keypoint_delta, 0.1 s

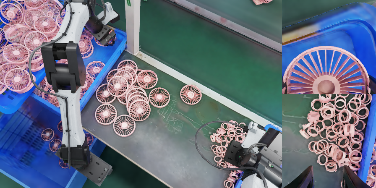R 313 729 95, 15 93 33, 91 0 -41, 35. L -154 772 582, 24 95 20, 69 -3 -72, 88. Camera 868, 0 93 38, 100 0 0

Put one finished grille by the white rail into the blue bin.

R500500500504500498496500502 L503552507496500509505497500
